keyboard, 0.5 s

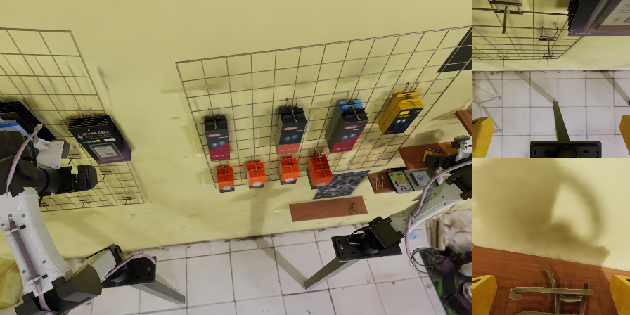R 729 887 565, -28 35 90, 95 -2 30, 84. L -449 644 333, -4 89 46, 99 -2 13, 94. Camera 1144, -2 85 52, 100 2 0

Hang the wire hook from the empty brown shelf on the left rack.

R> r2 x1
